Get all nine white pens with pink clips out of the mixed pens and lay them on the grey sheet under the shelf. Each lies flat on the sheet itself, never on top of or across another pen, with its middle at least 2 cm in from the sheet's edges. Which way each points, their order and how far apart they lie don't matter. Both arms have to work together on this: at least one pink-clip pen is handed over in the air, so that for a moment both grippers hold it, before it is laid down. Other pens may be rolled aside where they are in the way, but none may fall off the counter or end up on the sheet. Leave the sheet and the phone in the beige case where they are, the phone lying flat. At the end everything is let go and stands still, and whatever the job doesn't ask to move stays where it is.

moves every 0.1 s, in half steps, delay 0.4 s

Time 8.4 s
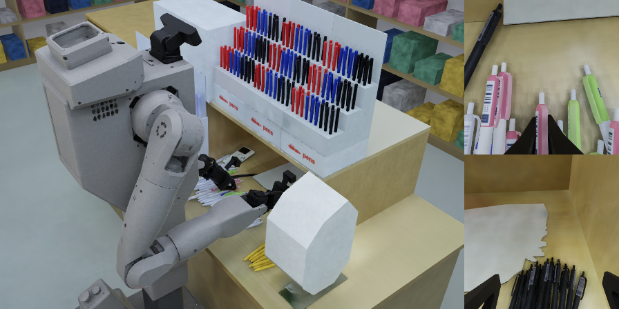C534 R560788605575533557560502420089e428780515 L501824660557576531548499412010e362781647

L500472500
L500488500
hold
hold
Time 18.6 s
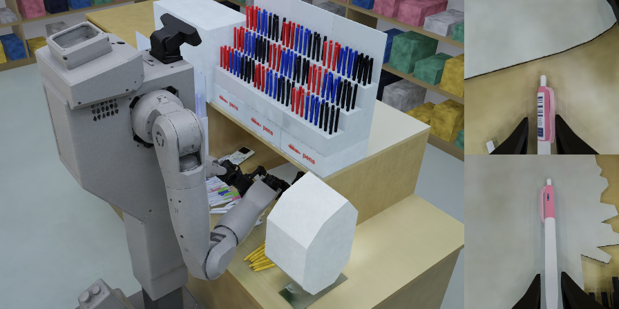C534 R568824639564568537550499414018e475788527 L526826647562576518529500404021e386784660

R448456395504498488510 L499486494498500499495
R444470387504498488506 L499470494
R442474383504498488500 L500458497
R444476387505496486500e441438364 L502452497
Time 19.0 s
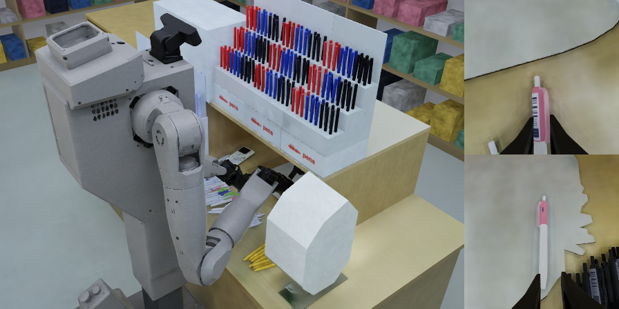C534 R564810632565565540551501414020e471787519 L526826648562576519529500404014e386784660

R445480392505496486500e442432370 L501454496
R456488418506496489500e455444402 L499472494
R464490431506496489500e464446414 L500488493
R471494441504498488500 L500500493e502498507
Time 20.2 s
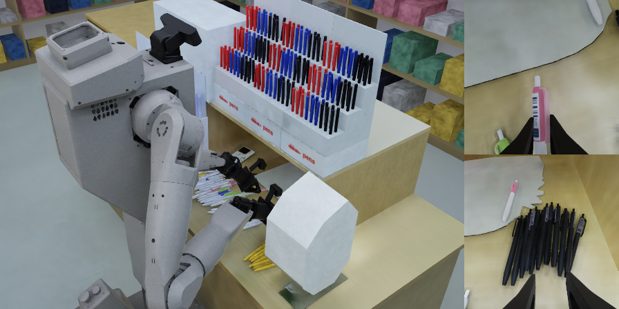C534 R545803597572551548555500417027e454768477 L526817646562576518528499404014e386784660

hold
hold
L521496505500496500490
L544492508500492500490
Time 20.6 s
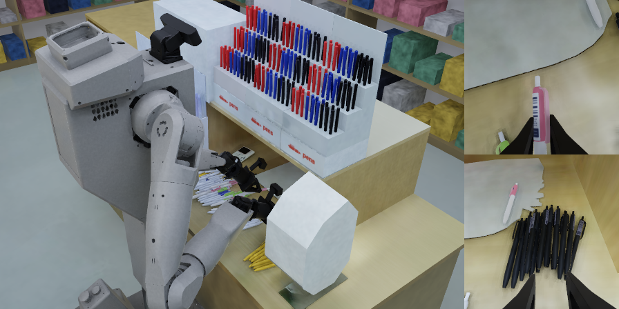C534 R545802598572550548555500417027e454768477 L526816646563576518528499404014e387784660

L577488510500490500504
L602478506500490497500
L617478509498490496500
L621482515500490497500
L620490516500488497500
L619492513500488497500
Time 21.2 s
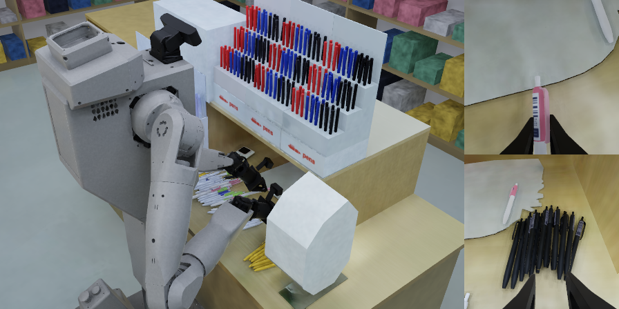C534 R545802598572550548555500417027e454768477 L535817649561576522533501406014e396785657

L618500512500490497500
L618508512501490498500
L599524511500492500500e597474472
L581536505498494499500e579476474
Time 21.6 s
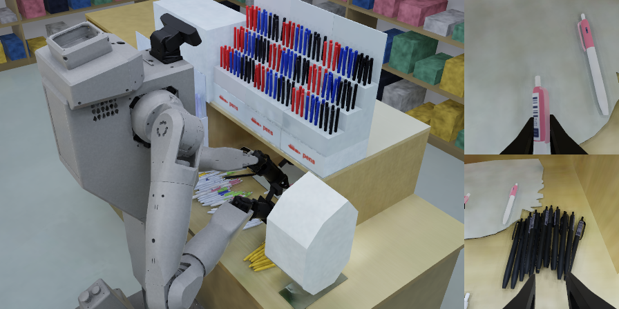C534 R545802598572550548555500417027e454768477 L557815652560576526540500409014e417785652

L547536497
L521538495
L502522501502500501514
L496512502502500501509
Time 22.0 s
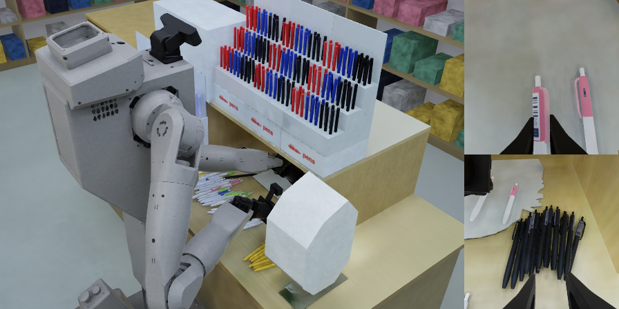C534 R545802598572550548555500417027e454768477 L575818656558575531546501411014e435781649

L498498499500500500506
L500498497
hold
L501500496
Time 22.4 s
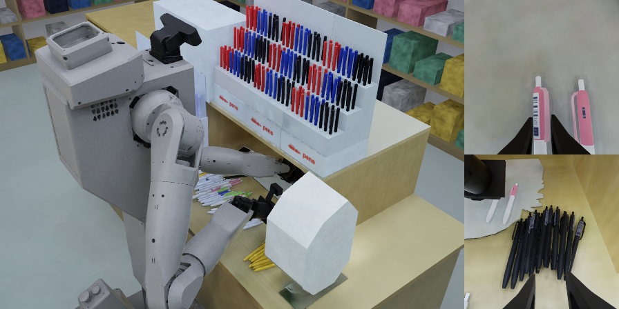C534 R545802598572550548555500417027e454768477 L581825656558575531548499412016e441779646

L501500496
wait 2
L490478497
L480456497
L449444488498506499500
L418450489500508500500
L390470491500508503495
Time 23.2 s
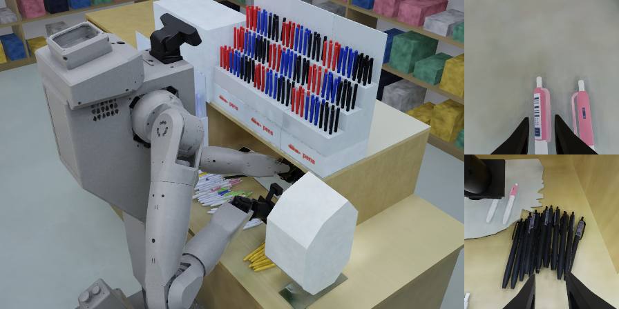C534 R545802598572550548555500417027e454768477 L581824657558575531548500412023e440779647

L382486492499506504495
L381492487499508504500
L380490484499508502500
L379494485500508500500
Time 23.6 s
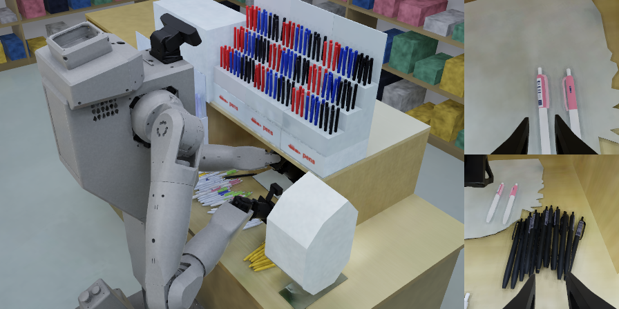C534 R545802598572550548555500417027e454768477 L571811654561574529544499410022e431782648

L378500487500508503500
L377506489502508504500e381500507
L379506485500508503500e380492508
L379510485499508502500
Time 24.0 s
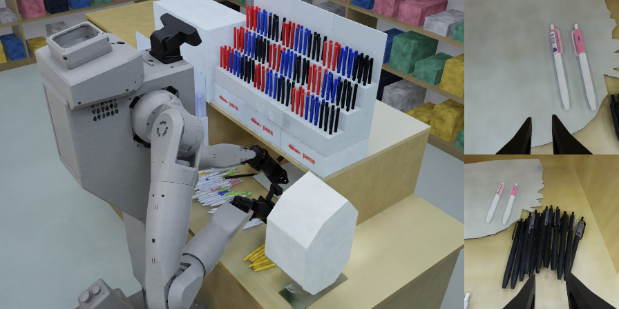C534 R545802598572550548555500417027e454768477 L550808651561575525539499408018e410786650

L379516483498508503500
L387530489
L397542488
L433552493
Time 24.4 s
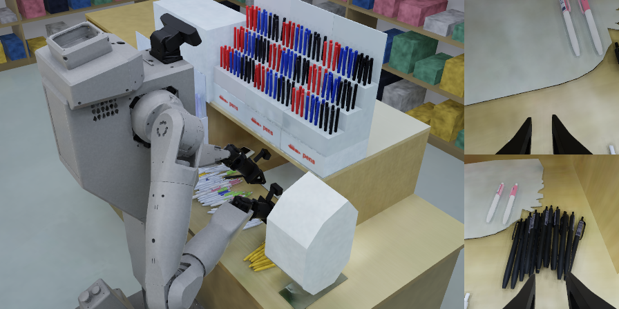C534 R545802598572550548555500417027e454768477 L530807649562575523535500406018e391787651

L465556494
L491532498
L502508501
hold
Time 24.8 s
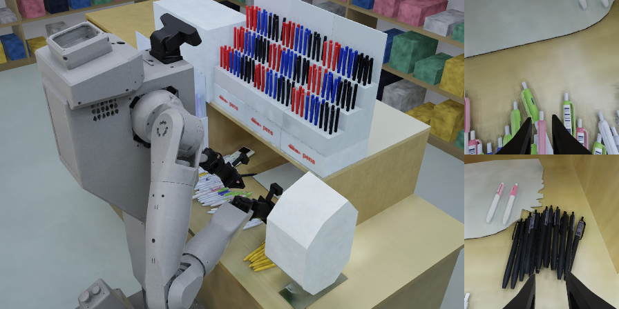C534 R545802598572550548555500417027e454768477 L507813646562576520532499405018e369782656

hold
hold
L503506500
L504516498
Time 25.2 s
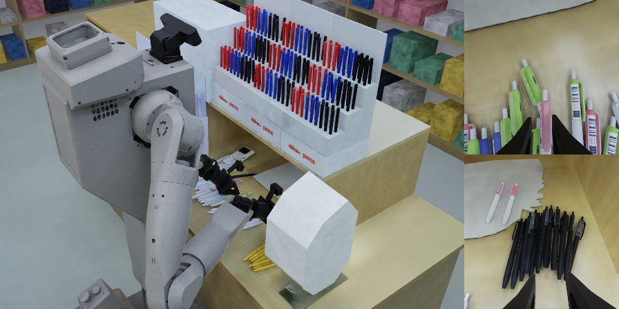C534 R545802598572550548555500417027e454768477 L504819646561577520532500405018e365780657

L502524497
L502530497
L501524498
L501518498e499504484
L501508498500500500490e497504483
L501504496500500500490
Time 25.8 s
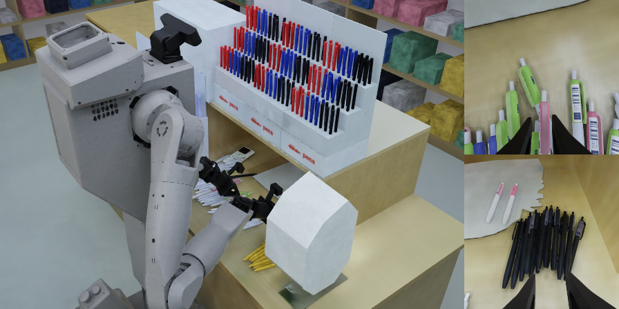C534 R545802598572550548555500417027e454768477 L505821646561576520532499405018e365780657

L496506495499500502495
L496504499
L497496498
L497488498
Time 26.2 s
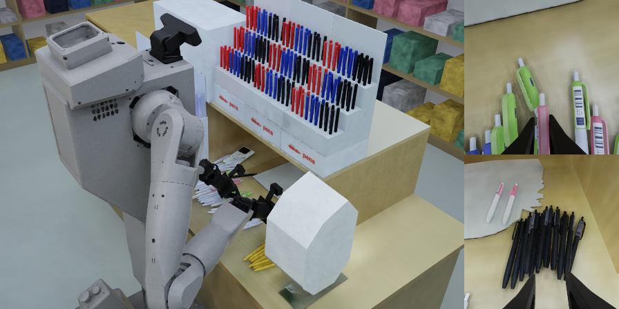C534 R545802598572550548555500417027e454768477 L506823646562575521532500405011e365780656

L497474498
L500458500
L502452501
L502454497
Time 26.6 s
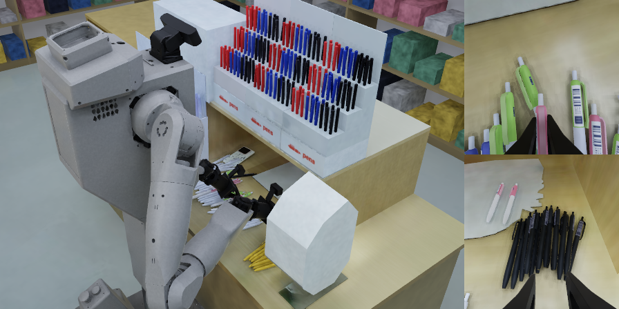C534 R545802598572550548555500417027e454768477 L506823645562576521532500405010e365781656

L501472498e500504483
L501490498e499504484
hold
L498502496
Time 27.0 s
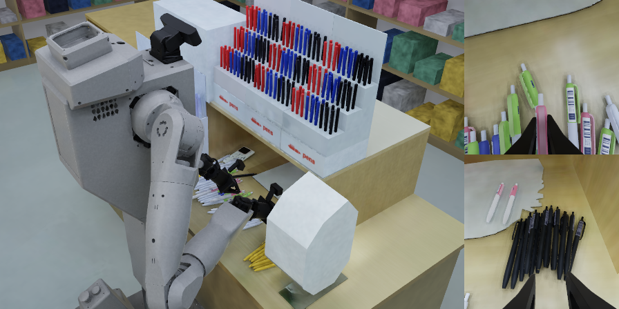C534 R545802598572550548555500417027e454768477 L505816645562576520532500405010e365781655

hold
hold
hold
hold
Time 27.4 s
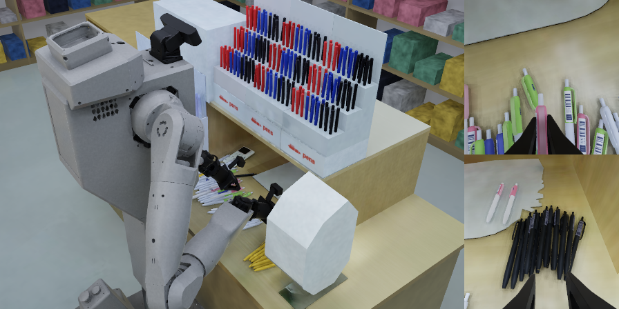C534 R545802598572550548555500417027e454768477 L505813645562576520532500405009e366781653

hold
L525500506499496502500
L548500513499492502500
L587496520499490502500
L613486526500490500500
L629486531498490499500
L632484530498490499500
L629490531499490502500
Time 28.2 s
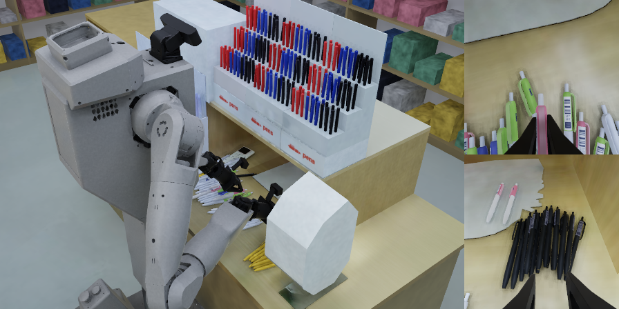C534 R545802598572550548555500417027e454768477 L510815646559578521534500406009e372784649

L629492528499490502500
L630494526500492500500
L629496528500492500500
L628502532499490502500
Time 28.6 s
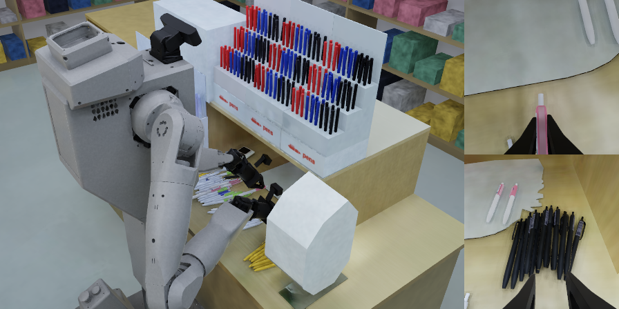C534 R545802598572550548555500417027e454768477 L532815651556579525541500409009e395788645

L626506531497490500500
L614516524498492499500
L599526521
L561530518
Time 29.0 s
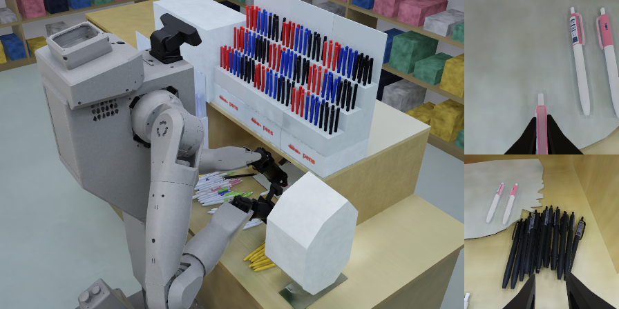C534 R545802598572550548555500417027e454768477 L552816655553580527545500411009e416787642

L531532513
L507520510502498501512
L498510509502500501512
L500498507500500500509e497498520
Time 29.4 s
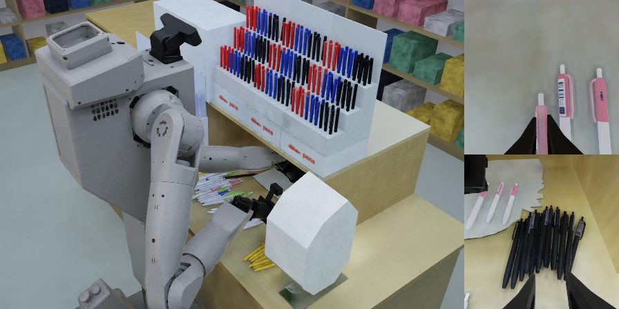C534 R545802598572550548555500417027e454768477 L574820660552581529550499413009e438781642

L501496506e499498519
L502494511
L502494511
L501496508
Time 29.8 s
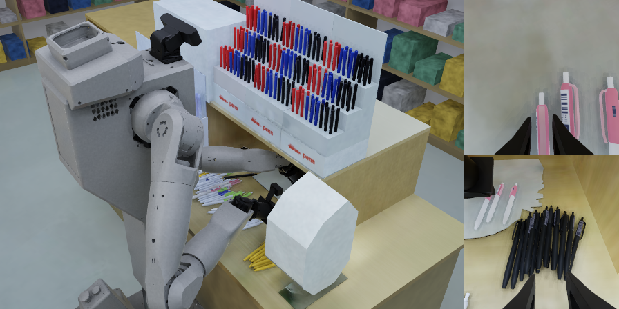C534 R545802598572550548555500417027e454768477 L577825661551581529550499413019e441779644

L501496506
L502498504
hold
hold
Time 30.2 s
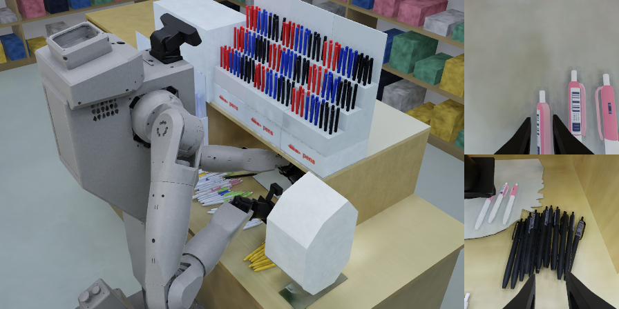C534 R545802598572550548555500417027e454768477 L577825661551581528550499413019e441779645

hold
hold
hold
L488480496
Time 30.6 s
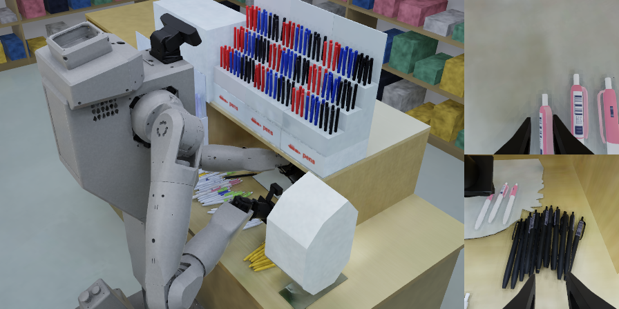C534 R545802598572550548555500417027e454768477 L578825661551581529550499413019e441779646

L477458491
L449448475500508497500
L422456460501512496500
L394476459501514498500
L383494456500514500500
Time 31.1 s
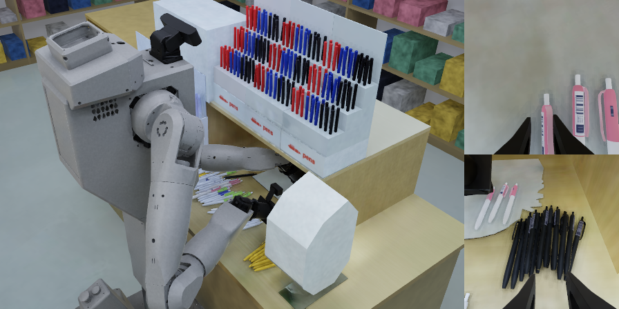C534 R545802598572550548555500417027e454768477 L577822662551581530550500414019e439780646

L384498455500514500500
L387496454501514498500
L387498454501514498500
L386502453501514498500
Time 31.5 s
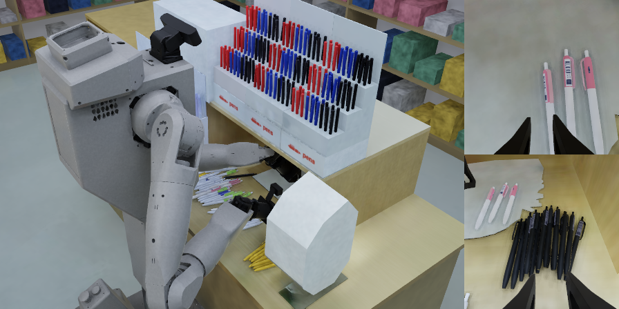C534 R545802598572550548555500417027e454768477 L563811656556579526544499410019e425784646

L385506457501514498500
L386508456501514498500
L385512457501512498500
L386516456500512500500
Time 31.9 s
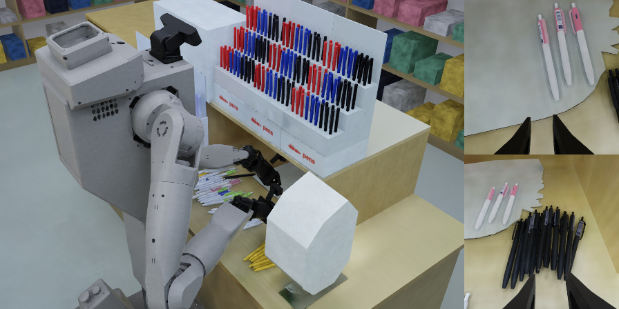C534 R545802598572550548555500417027e454768477 L542809647560577522536499407019e404787648

L395532457500508503500
L403542463
L438550477
L469552485
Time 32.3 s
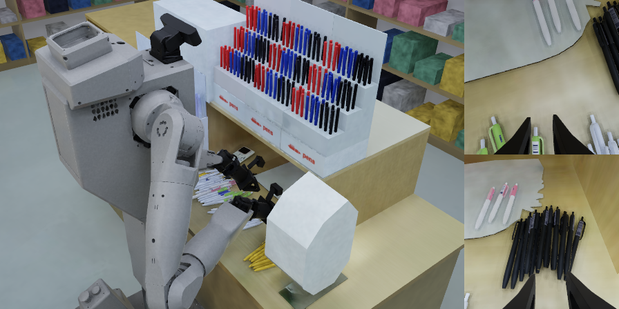C534 R545802598572550548555500417027e454768477 L521810639563576517528499404019e383786652

L492532497
L501510506
hold
L503496500
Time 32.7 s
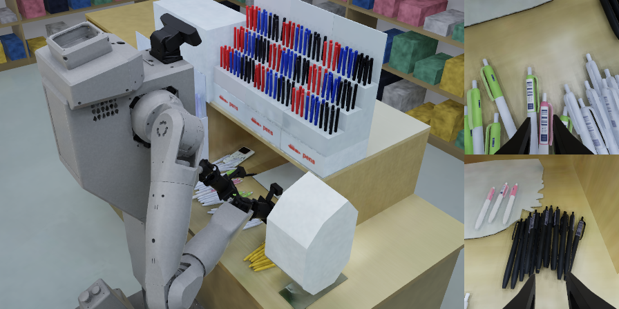C534 R545802598572550548555500417027e454768477 L505818632562576516525500403019e368782654

L501496498
L501498498
hold
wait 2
L500508500
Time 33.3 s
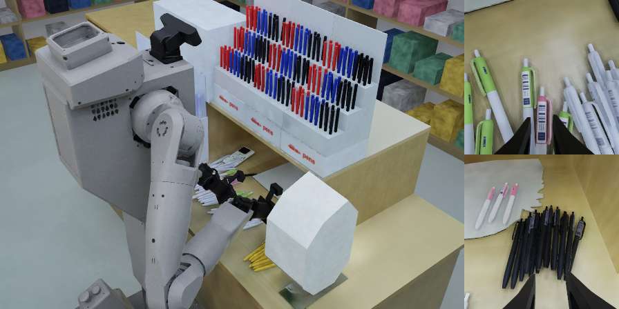C534 R545802598572550548555500417027e454768477 L505821632562577516525500403019e367782654

L497518500
L497526500
L496528502
L496524499e494502488
L497520498e493502485
L496516492
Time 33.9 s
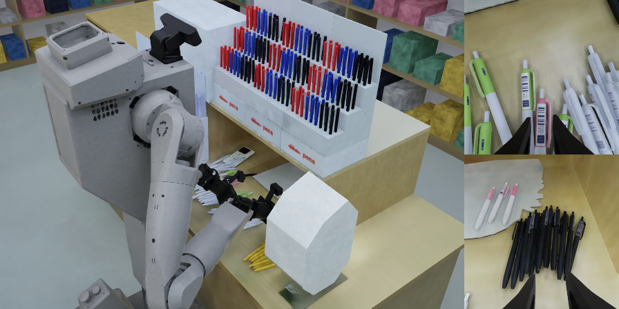C534 R545802598572550548555500417027e454768477 L506821632563576516525499403019e367782654

L495516486
L495516486
L495516484
L491516488
